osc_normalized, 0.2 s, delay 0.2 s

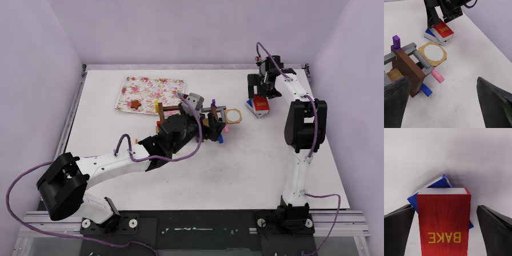R 527 -283 66, 52 3 -85, 6 -100 1, 78. L 288 -49 239, 74 -66 -11, -59 -73 35, 86. Camera -189 24 952, 53 -1 -85, 0 -100 0

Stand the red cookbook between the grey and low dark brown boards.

[-0.001, 0.000, 0.006, 0.000, -0.004, 0.000, -0.80, -0.001, -0.001, -0.002, 0.006, 0.000, -0.001, -1.00]
